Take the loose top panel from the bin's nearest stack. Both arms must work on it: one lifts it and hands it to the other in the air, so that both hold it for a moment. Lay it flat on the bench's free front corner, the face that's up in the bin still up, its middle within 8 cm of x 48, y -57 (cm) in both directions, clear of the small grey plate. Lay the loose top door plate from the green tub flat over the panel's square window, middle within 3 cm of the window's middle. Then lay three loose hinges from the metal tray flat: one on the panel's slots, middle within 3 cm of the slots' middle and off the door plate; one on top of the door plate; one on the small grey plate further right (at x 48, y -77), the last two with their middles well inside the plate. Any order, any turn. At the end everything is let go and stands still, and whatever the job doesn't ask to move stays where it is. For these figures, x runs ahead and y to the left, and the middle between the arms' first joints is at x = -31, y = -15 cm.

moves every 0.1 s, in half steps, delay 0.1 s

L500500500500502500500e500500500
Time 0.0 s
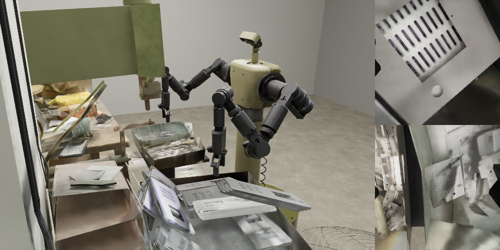C521 R463693780500600501469499595078e494656816 L534683579504600503537496593080e576648568

L504500499503508499500e503502499
L507504498506514500500e508504496
L509506499508520501500e512506496
L513506498510528501500e513508494
L516506497512532502500e515508495
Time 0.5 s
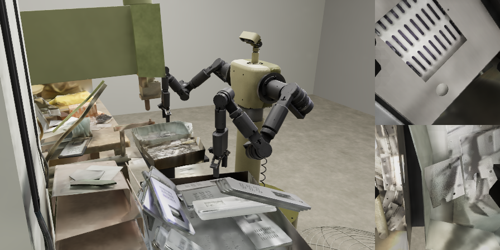C521 R463693780500600501469499595078e494656816 L536684578504600506550492586079e578649567

L518506498512534502500e517508493
L518506496511536504500e520508492
L518506496513538505500e520510492
L518506496514540507500e522510493
L517506495514538509500e522510493
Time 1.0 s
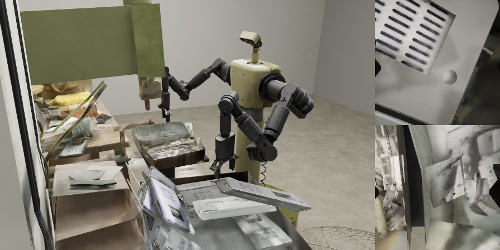C521 R463693780500600501469499595078e494656816 L541686577504599516578487561079e583652565

L516504497512536508500e522508493
L516502497511536510500e519506494
L514502497509532510500e517506495
L511502498508526507500e514506497
L510500497508520507500e512504496
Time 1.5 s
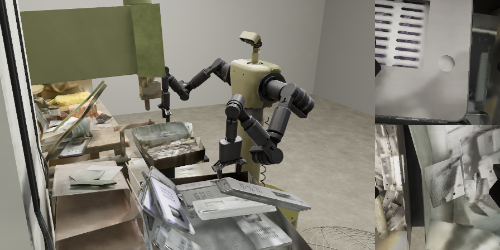C521 R463693780500600501469499595078e494656816 L545687576503597524595490529079e589654563

L507500498506516506500e510504497
L504500499503508503500e504502499
Le500500500
hold
hold
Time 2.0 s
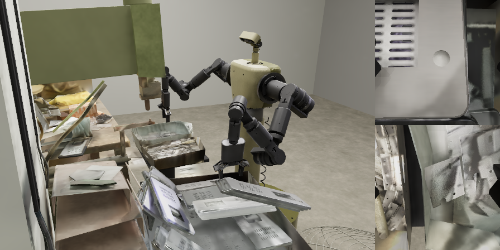C521 R463693780500600501469499595078e494656816 L546687575502596527598493519079e591655562

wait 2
L499506502500502500491
L501512504500502500491
L501508503500500500460e518494485
Re498492512 L500502500500500500460e515490482
Re498492512 L500500500500500500466
L500500500500500500486
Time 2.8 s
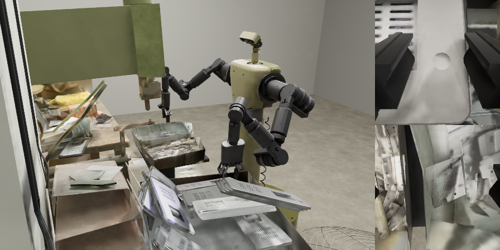C521 R463693780500600501469499595078e494655817 L546689576502596528598493518036e593654560

L500500500500500500489
L500500500500500500489
L500500500500500500489
R501494490499498502500 L500494500
R503486480496494505500 L500488500
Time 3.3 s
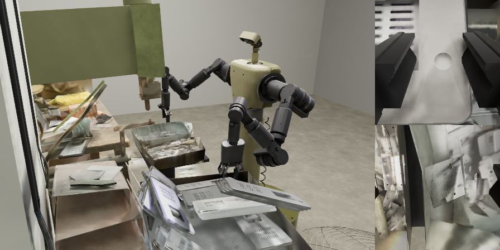C521 R463693780500600501469499595078e494655817 L546689576502596528598493518035e593653560

R502484477495492507500 L498486499e513476475
R505470457493488513500e487478506 L496470499e511460464
R508456435489482517500e480470501 L497452497
R509450429489476519500 L490442503502502501490
R507450426489478519500 L487438508504502501490e489444473
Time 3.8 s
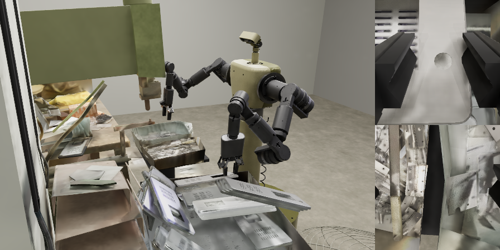C521 R464684768489599494458501591078e491651816 L546680576502596528598492519035e593646555

R510450425487478519500 L477432517509502505490e492436469
R510450425487478519500e480464491 L474430525511504504490
R509450427489478519500e473442511 L470434530513504505490
R509448429489476519500 L470436532514504507490e482454491
R507460445491482514500 L479454522511502504490e496458488
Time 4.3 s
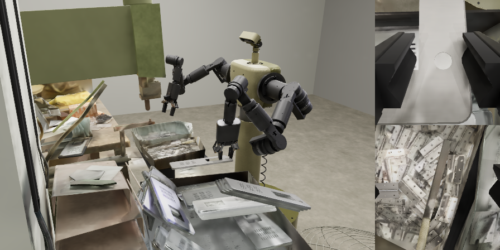C521 R466671747474594478439502580078e486642812 L539663582500593537599494516035e587634552

R506474466494488511500 L486470514506502502490
R502486484498496506500e491456524 L492486506
R498496499e498494499 L497496501
hold
hold
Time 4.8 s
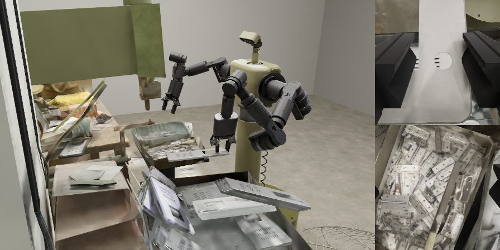C521 R467666741469591473434500575078e483630818 L537658585499591541599495515035e585629551

hold
L490506511e494504504
L463520544506502500490e475516521
L434536589511502500490e451530542
L413550630513504498490e433538561
L401558664515506501490e424542581
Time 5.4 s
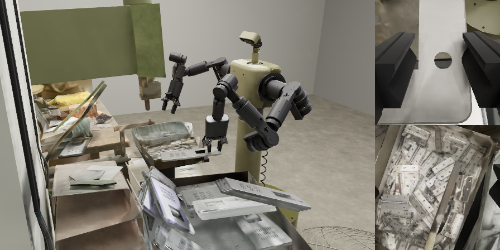C521 R467666741469591473434500575078e483630818 L526663598500589546599494513035e578633558

L403558693514506503490e422544599
L414552711514508503490e424540611
L429542717513510505490e433530616
L445528707510508508490e447524613
L464514683507508509490e460516598
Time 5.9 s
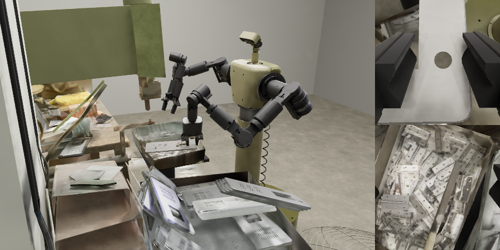C521 R467666741469591473434500575078e483630818 L503677652500582557600495507035e560642583

L479504641507508509490e474510578
L489502583504504506490e486506546
L496500530e496502516
L499500504
L500500500
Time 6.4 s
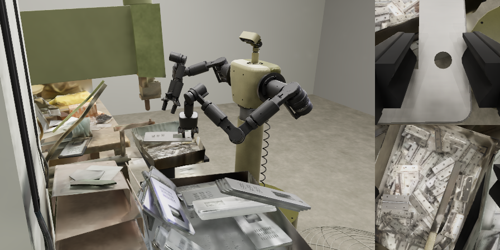C521 R467666741469591473434500575078e483630817 L499678677499580560600500502035e554644599

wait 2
R503502491500496500500e501504496
R513510464498484499500e502512484
R527518431496470499500e503524469
R541524402494458498500e506532453
R555528384492450499500e510540444
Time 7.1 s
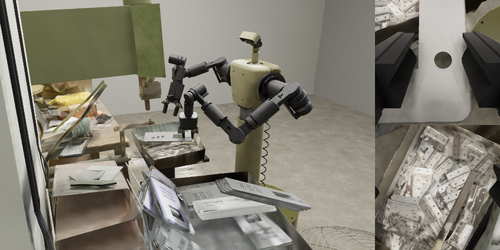C521 R471668730475591467422501563078e483633812 L499678677499580560600500502035e554644599

R566528375489448502500e515544440
R574526369486448503500e519544435
R577522375486448503500e523542436
R574516388485454505500e525538441
R567510407485462505500e524532451
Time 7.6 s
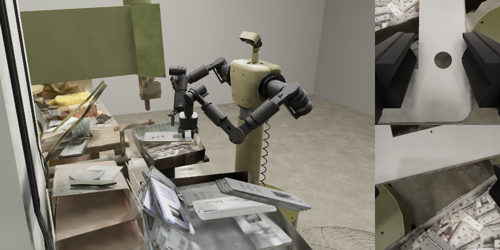C521 R489675697493585449401502517078e487644796 L499678677499580560600500502035e554645599

R553506430490472505500e520522462
R532504458495484502500e511512476
R512500485497494501500e505504491
hold
hold
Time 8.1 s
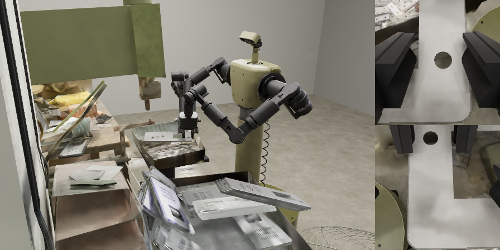C521 R499676684501582442400500499078e491648789 L499678677499580560600500502035e554645599

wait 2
R500502500500500500493
R500504500500500500493
R500506500500500500494
R500506500
R500504500
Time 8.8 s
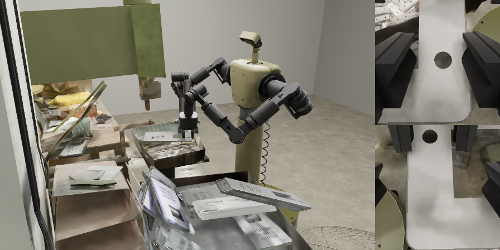C521 R499677684501582442400500499070e491649789 L499678677499580560600500502035e554645599

R500504500500498500500
R500506500e494492511
R500504500e492490512
R497500501500500500460
R498500499500500500460
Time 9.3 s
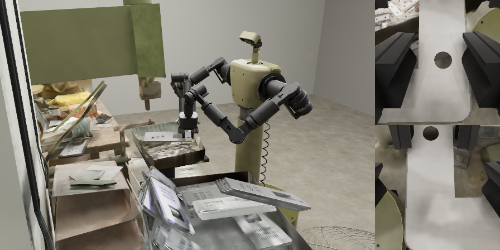C521 R499678684501582442400499498065e491648791 L499678677499580560600500502035e554645599

R500500500500500500463
R500500500500500500482
R500500500500500500489
R500500500500500500489
R500500500500500500489
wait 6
L500500500500500500539
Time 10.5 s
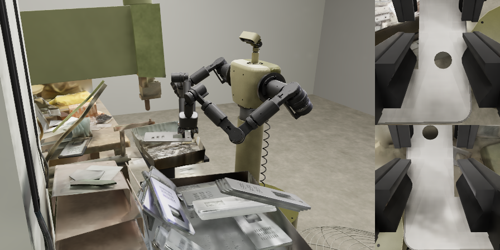C521 R499678684501582442400500498034e490648791 L499678677499580560600500502035e554645599

L500500500500500500539
L500500500500500500531
L500500500500500500512
hold
hold
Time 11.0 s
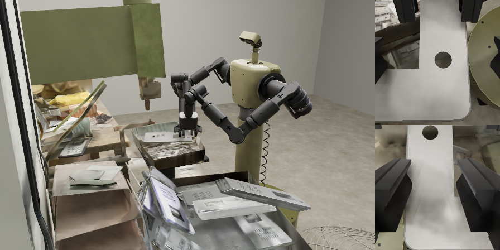C521 R499679684501582443400500498034e490648791 L499678677499580560600500502072e554644598

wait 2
L500484487
L501468475
L502446458
L506428443
L514428433
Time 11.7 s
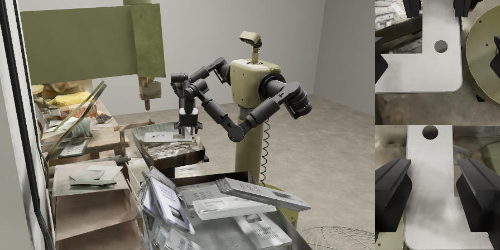C521 R499679684501582443400500498034e490648791 L499669670499580560600500502072e553640594

L521432429
L524436428
L524436428
L518452445
L514466462
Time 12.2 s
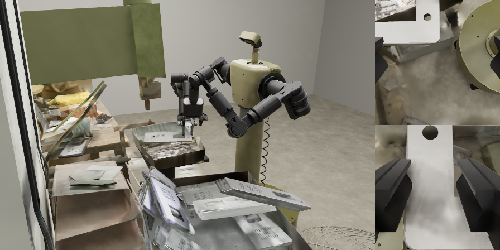C521 R499679684501582443400500498034e490648791 L505652652498580560600500502072e554630584

L507484481
L502496494
hold
hold
R483500494498504499490e500500500
R434496483496520499490e501500498
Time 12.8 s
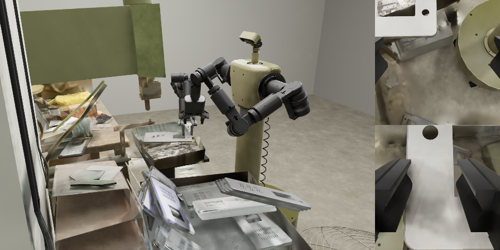C521 R498678684501582442400500499034e490648791 L506649648498580560600501502072e555628581

R368494476494540498490e501498492
R314496480492556499490e499498491
R277504501492566499490e500496489
R256516534494572498490e498496487
R259532568499574497490e499494485
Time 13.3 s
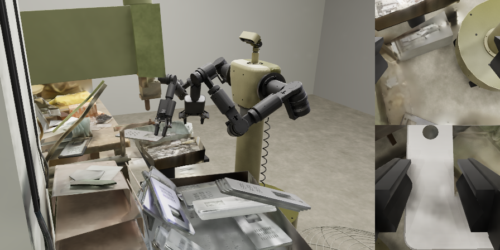C521 R452679682474578444411503545034e490647789 L506649648498580560600501502072e555628581

R278548599501570498490e498494487
R311558617503564497490e498496489
R350564622508556496490e498494487
R389564613510544497490e498494489
R428550587508530496490e498496493
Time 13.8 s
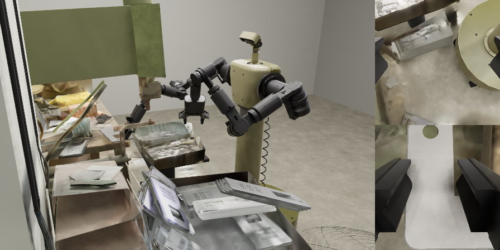C521 R401694711449581471452502588034e490646786 L506649648498580560600501502072e555628581

R464530553503518497490e499498496
R488510517500506500490e500502500
hold
hold
hold
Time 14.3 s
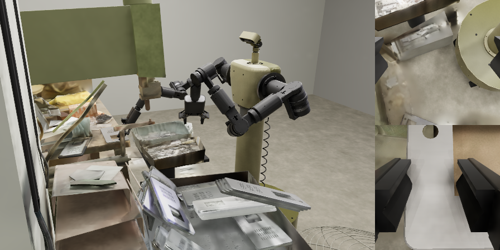C521 R394699720447582478462500593034e490646785 L506649648498580560600501502072e555628581

hold
R500502500
R502504501
R500504500
R500506500
R500506500
R499504502
R500504500
